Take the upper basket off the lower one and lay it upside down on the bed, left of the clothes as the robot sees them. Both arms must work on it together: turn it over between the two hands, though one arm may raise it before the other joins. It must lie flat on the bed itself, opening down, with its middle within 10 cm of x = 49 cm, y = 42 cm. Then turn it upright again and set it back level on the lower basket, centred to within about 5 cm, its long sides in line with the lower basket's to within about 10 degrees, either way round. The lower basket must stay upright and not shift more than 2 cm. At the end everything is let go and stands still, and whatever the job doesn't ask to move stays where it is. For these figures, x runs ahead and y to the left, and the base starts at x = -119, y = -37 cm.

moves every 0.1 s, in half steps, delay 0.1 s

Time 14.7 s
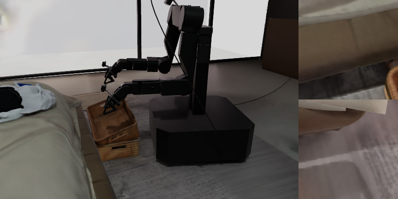C520 R417638718438578509488479597091e522604735 L439647592439579490488503599091e546608596

R483530440503498466494 L509554535519496468494
R485530440503496464500 L511556533521496466500
R489530443503496464495 L510554527521494466495
R489530447503498464500 L508552523521494466500
R493532449504496462495 L508548525521494466495
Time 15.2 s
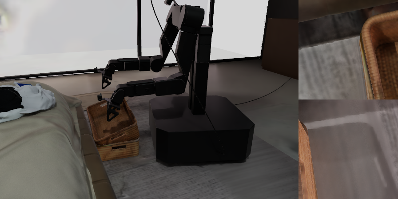C520 R414645710465593513482480596083e506599728 L442659600465594503484490598083e537606599

R495532449504496462500 L510548523519494466500
R496530455504498462495 L510546525521494466494
R500532458504496462500 L510546525521494464500
R502532460504496460494 L510542521521494464495
R505532462506496460500 L510540523521494464500
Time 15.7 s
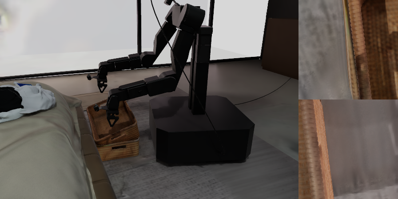C520 R413651705495598517476482595075e489587721 L445669605493598519476480595075e524602599

R509530465506496460495 L512538521521496464495
R513528467504496462500 L512536521519496466500
R517522473503496470500 L509524511512496475500
R524510478502498474493e442430471 L511520509510496483494
R514520477501498488493e466466477 L502520504505498494494e489510493
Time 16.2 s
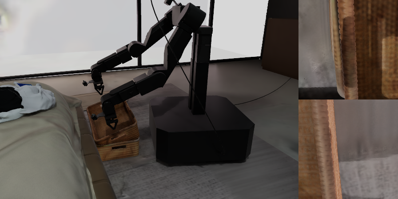C520 R412653703515597520472485595066e474573716 L446673609512594530469475591067e514598598

R520528482503496490500 L502518502
R514524479501496494500 L500518496500500496500
R512524479499496494500 L499512494
R508514479499496494500 L498510498502498496500
R508516479501496494500 L496510498
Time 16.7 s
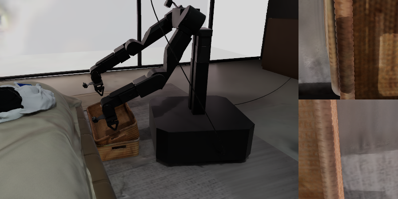C520 R414656703520596521471485595064e470571715 L448677610517593533467474591065e513601598

R502512478 L496506498
R500502476498496498500 L492508499502500500500
R500506476 L494506499e495510493
R498508476 L498502498
R500502478498498496500 L499508494498500498500
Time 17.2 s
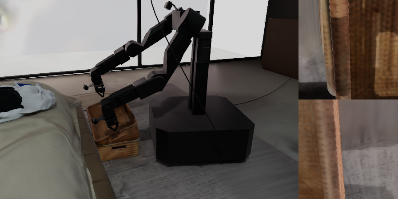C520 R415658703522595521471485594064e470573715 L448677610517592535466473590065e513604598

R500502478 L501508494
R494508475 L496506496
R502512476498496498500 L494510497500500500500
R506520476 L496514500
R504514478 L502512500500500496500
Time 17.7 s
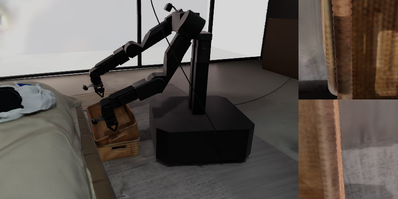C520 R415658702524595522470486594064e469574714 L448678610519592535465473590065e513606598

R500510482 L498510500
R499506484 L498508500e497512490
R499502484 L494500499e497506490
R499498484 L497498494
R497498486 L495498491
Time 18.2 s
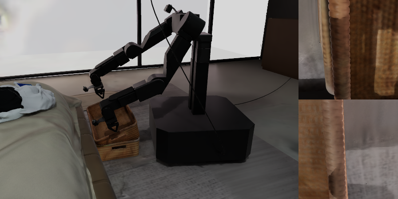C520 R415660701524595522469486594064e469575714 L448679611520591536465473590065e513607597

R497498494 L495498491
R500502500 L496498496
L496500498
hold
hold
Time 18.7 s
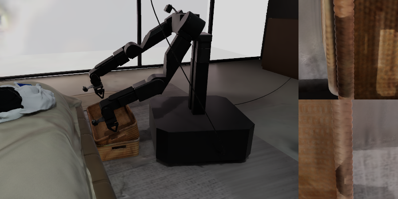C520 R415659700523595521469487594064e469575713 L447679610520592535465473590065e512607597

hold
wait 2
R508520505 L505526507
R506526505 L507526507
R511538509 L515542515504502496500
R511540509 L509536513
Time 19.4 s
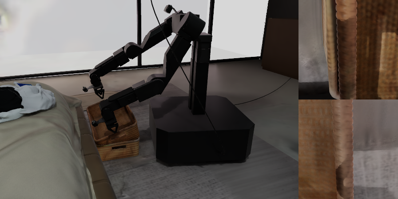C520 R414660700523595521469487594064e469576713 L447681610518592534466473590065e512608597

R517548514 L518546518
R515542513 L511532515
R517544516504500498500 L516542520
R511536513 L512532519
R514540517502500498494 L518538526502500496493
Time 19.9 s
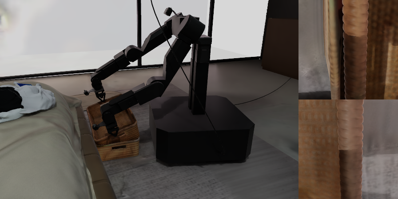C520 R416668700523595521468487594063e470582713 L448688611518592535465473590064e512611597

R510534517502502500494 L510528523502500500493
R512534517 L516534526
R511528515 L518528520e504516498
R507522515 L520526520503502494500e504512498
R510526517502500498490 L521530512500504496490
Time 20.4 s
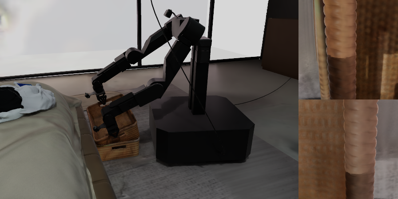C520 R417672700522595521468487594056e471585713 L448691615517592536466472590056e511614598

R510532519502500498490 L519536510500500498490
R514534521502502496495 L521534510500500496495
R510530521 L515530511
R510532523 L517530512
R510532525 L515528513
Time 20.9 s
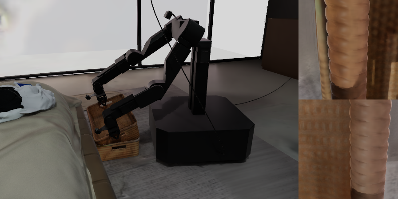C520 R418675700522595521468487594048e471588713 L450696615518592535465473590047e511616598

R512530527 L517528516e500508502
R512528527 L512524517e500510502
R510522527 L513520507
R508516527504502500460 L510514501500500498460
R506512525504502500460 L510510501500500498460
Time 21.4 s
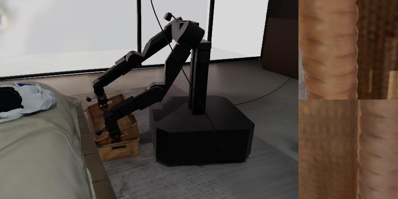C520 R419679701522595521468487594034e471590714 L450699617518592536465472589034e511618598

R506510525504502498466 L512508503500500496466
R509510515500502498486 L506504505500500498486
R507510513502502498492 L503502506502502500492
R507510509502500498492 L506504505502502500492
R507510507500500498492 L506504505500500498492
R507510507 L506504505
R507510509 L504504504
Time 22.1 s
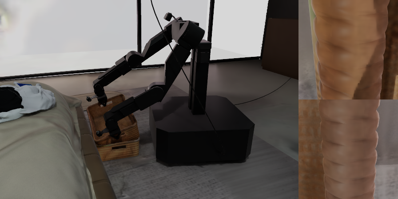C520 R419679703522595521468486594008e471591715 L451700617519592535464473589009e511618597

R507510509 L504504504
R507510509 L504504504
R507510509 L504504504
R507510509 L504504504
R507510509 L502504504
R507510509 L502504504
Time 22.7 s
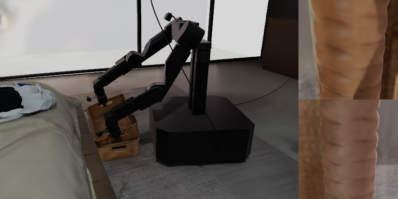C520 R419679703522595521468487594008e471590715 L451699617519592535464473590009e513619598

R507510509 L502504504
R507508509 L502504504
R505508509 L502504504
R505510509 L502504504
R505508509 L500504504
R507508509 L500504504
R505508509 L500502504
R505508509 L496500504
R505508507
R505508507
R505508507
R505508507
R507498511500502502492 L500486504500500504492
R509488515498500502492 L501472506498500504492
R512496519494500503492e449400491 L507454511493500505492e548524504
R510478519496500504492e435372486 L507458511494500503492e546526502
R500500500500500500492 L500500500500500500492 B500500500
R500500500500500500491 L500500500500500500491 B500500500
R491510487 L501496494
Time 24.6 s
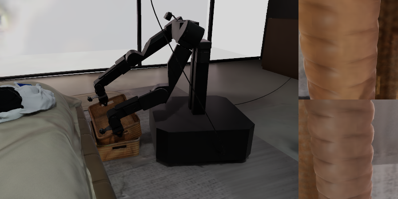C520 R420680705523595521467487594009e471589716 L456697620521592534463476590009e518622599

R488514481 L502496496
R488512481 L495500493
R487512485e509510495 L491504491e492492497
R491512487e510508497 L489504489e488484497
R490512481497500508491e511504493 L491502489e490480501
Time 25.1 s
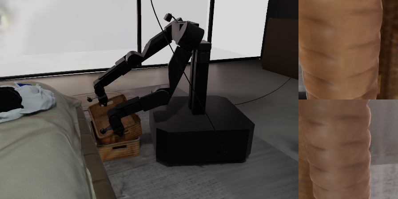C520 R420680706525594522467487593009e471591716 L457697620522592534463476589009e519624599

R492512481497500508491e513502493 L493500489e489478505
R497514488e514504495 L493500489e489478505
R497514486e514504495 L493502489e489478505
R499514486e514504495 L495502489e489478505
R499514484e514504495 L495502489e489478505
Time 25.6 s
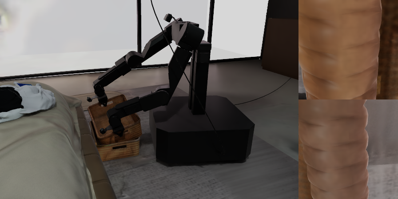C520 R419680706524595522467487594009e471591716 L456697620521592534463476590009e519624598

R499514484e514504495 L495500489e491478507
R499512484e514502495 L495500489e491478509
R499512486e514502495 L495502491e491478509
R497510486e512502497 L497502494e491478509
R497510486e512502495 L501504494e493480509
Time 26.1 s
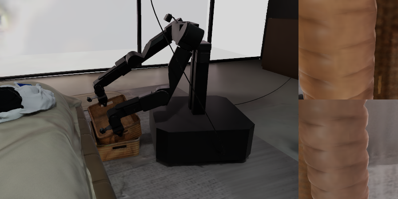C520 R419680705523595521468487594009e471591716 L456697620520592533464476590010e519624598

R497510486 L500504496
R497510486 L498504498
R497510486 L500504498
R497510486 L500504496
R497510486 L500504498
R497510486 L500504498
R497510486
R497510486
R497510486
R497510486
R497510486
R495510486
R497510486
R497508486
R489510483497498508491
R484512480497498512491
R485508483497500512491 L502498500
R491504487497500508491 L506494503
R493500489495500508491 L504488504500500500491
R495494490495500508491 L505484507498500502491
R497488492495498508491 L505476508e513494487
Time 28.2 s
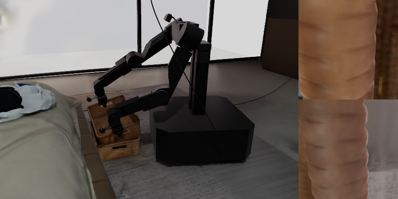C520 R419681705520596520467488594010e475595718 L456696619520593531463478590009e520624597

R498480498495498508491e559578531 L507468511498500502491e518500483
R490476501491498513491e559574537 L499458516495502508491
R480466504491500515491 L492452517495502512491
R478462516486500519491 L492442527490500517491
R482462526482500521491 L489430533486500523491e525510492
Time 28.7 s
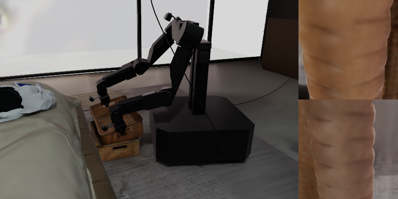C520 R423680706517598511465495594009e487608725 L459690619517596523461485591009e525625596

R485466535478500526491 L486424541483504529492e523508488
R489468533475500528492 L485424537479506532492
R486458519479500530492 L480422524480504538492
R483444509483500533492 L480424518486504539492
R478432494483500537492e549526533 L482416504488504541492e523502472
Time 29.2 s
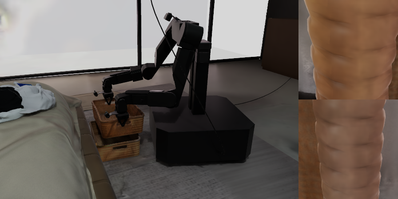C520 R425678710500600494465505593009e501617733 L459679622498600506464494593009e532626594

R481424488483500539492e549524531 L482408498488504543492e519498462
R484416480486498541492 L491406491488504543492
R486412473488500541492 L495406486488504543492
R487434483494500528492 L496432496496502528492
R485458493497500514492 L493458505501502514492
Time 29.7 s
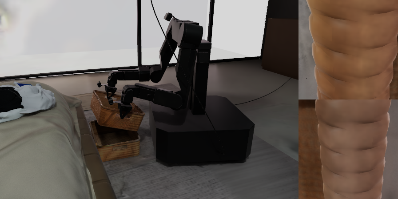C520 R425665706475595482463507593008e512623737 L459664618471596494466495594009e538626588

R482474496499500506492 L489474507503502508492
R480476496499500506492 L489476507503502508492
R482476496 L491476507503500506492
R482478496 L491476509503500506492
R486482497 L491476507503502506492
R488486497 L491480507501502506491
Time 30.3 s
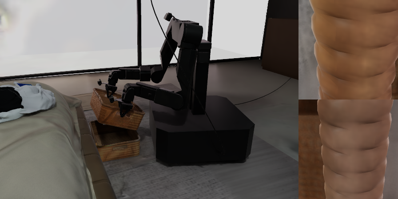C520 R424664706474595482463507592008e513623737 L458662618470595495467494594009e539626588

R494490497 L493488505
R496492498 L496492504
R498494498 L496494502
R498496500 L496496502
R498496500 L498496502
L498496502
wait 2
R498484498495502516492 L496484498495500516491
R499468494487502531492 L493470493489502529491
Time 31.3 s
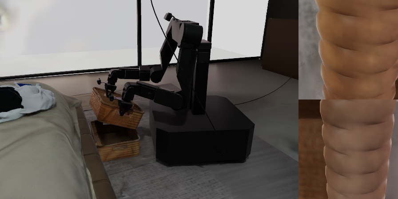C520 R422661706468593481463506593009e515624737 L456659618464593494467494594009e540626587

R509462493485502535492 L505464494489502535491
R521474492487502533492 L512472495489502531491
R519474494487502533492 L512472495489502531491
R513466493487500535492 L507468495489502533491
R513462493487500535492 L507466495489502535491
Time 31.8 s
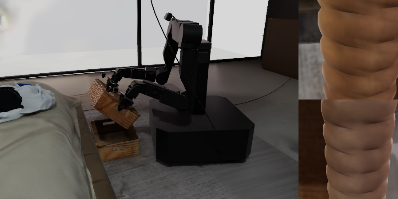C520 R421651704439574472463505593009e525627738 L453650615435574484471495596009e548627586

R514466495487500535492 L509468495489502533491
R516470495487500533492 L510470495489502533491
R517470493487500533492 L511470493489502533491
R517468493487500533492 L509466493489502533491
R517470493487502533492 L509466493489502533491
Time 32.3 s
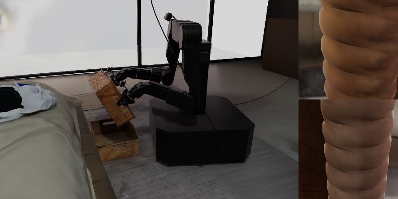C520 R422640703416543466463503593009e536629739 L452639614412544479475497597009e556628586

R516470495489502533492 L509466493489500533491
R516474495489502533492 L509468491489500533491
R517474493487500533492 L509466491487502533491
R515478493487500531492 L507470489487502533491
R515478493487502529492 L507474489489500533491
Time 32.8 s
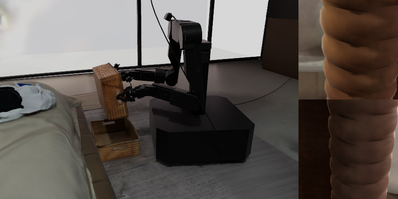C520 R423628703407510464463499593009e542630739 L452628613403512478477499597009e561627585

R515480493487502529492 L507480491489500531491
R515482489485502529492 L509480493489502531491
R513486489487500529492 L507482491489500529491
R513488487487500529492 L507484491487500529491
R511488489487500529492 L507482493487500531491
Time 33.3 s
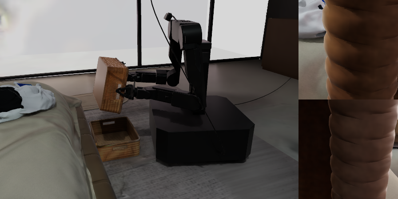C520 R425616703410471466466496594009e544631737 L453616612406474480479501598009e562627585

R509486491486502527492 L503482490489500531491
R509484491488502527492 L501482490489500531491
R505478490487500529492 L499474490489500533491e493502509
R503472488487500531492 L499472490489500533491e489502511
R501472488487500531492 L499474490489498533491
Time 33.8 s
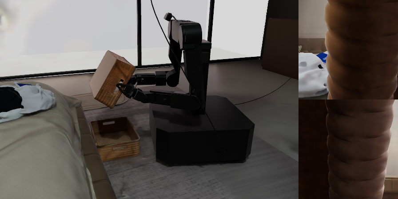C520 R429607703424441471468494595008e541631734 L454606612419443486481503598009e559627585

R503474490487502531492 L499474492489498533491
R501472490489500531492 L499476492489498531491
R501472488489500531492 L497476490489498531491
R501472488489500531492 L499476490489500533491
R501470488489500531492 L497476490491500533491
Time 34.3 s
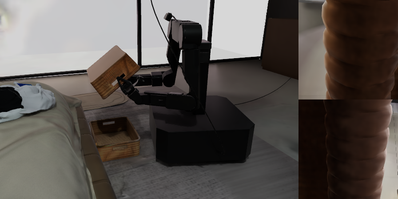C520 R432597703449417479472493596008e533630731 L455595611444418493481505598009e552627586

R501470490489500531492 L497476492491498531491
R501470490489500531492 L497476494491498531491
R501468490489500531492 L499476492491498531491
R501468488489500531492 L497476492489498531491
R503468488489500533492 L497476490491498531491
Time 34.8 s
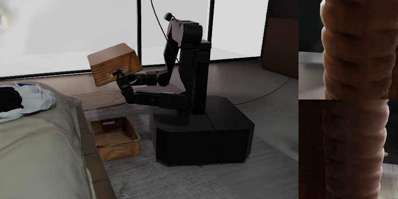C520 R435587703480403487476493597008e522628728 L458585612475403501480506598009e542626586

R503466488491500533492 L495476490491498531491
R501464490491500531492 L495476491491498531491
R503446490491500531492 L495474491491498531491e458500516
R497468490495498516492 L491490491495496516491e478510516
R495496490 L493508493
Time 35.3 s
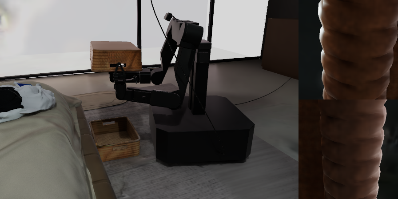C520 R436577702504400493478492597008e513626726 L458575611502400507478506597009e534625586

R498522496 L494522495499498494492
R500524498 L498524496
R500520498 L498522496
R500514496 L498518496
R500510496 L496516496
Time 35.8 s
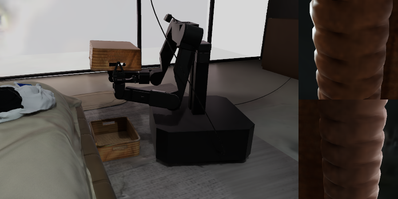C520 R436579702504400494478493597008e512626726 L458576610501400507478507597009e533626587

R500510496 L496516496
R500510496 L496516496
R500508496 L496516496
R500506498 L498516498
R500504498 L498516498
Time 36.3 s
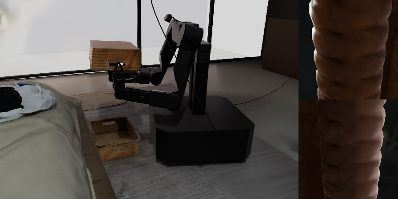C520 R436579702503400494478494597008e511626727 L458576610501400507478507597009e533626587

L496514498
L496512500
L496510500
L498506500
L500504500
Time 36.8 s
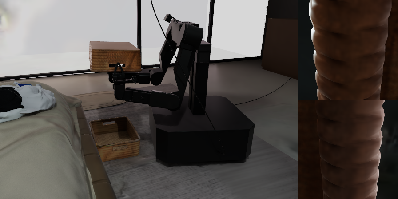C520 R436580702502400494477493597008e512626726 L458577610500400507477507597009e533627586

L500504502
L500504502
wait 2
B501505497
B501510493
B502515490
B502519489
B502520488
B503521488
B503520488
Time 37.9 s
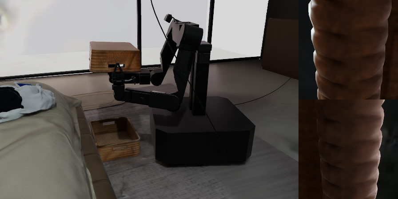C520 R437580700502400494479493598008e513626724 L457578608500400507479507598009e532627583

B503520488
B503521488
B502521488
B502521488
B502521488
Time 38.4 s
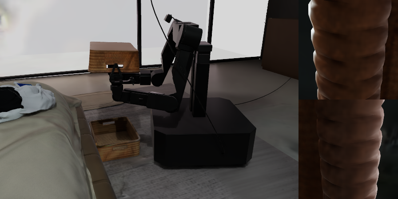C520 R438580698502400494483494598008e515626719 L454578605500400507483507598009e529627578

B503520488
B503520488
B503520488
B503520488
B502521487
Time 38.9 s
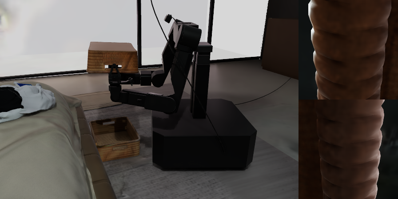C520 R438580697502400494485494599008e516626716 L452578603500400507485507599009e526627574

B502521488
B502521488
B502521488
B503521488
B503520487
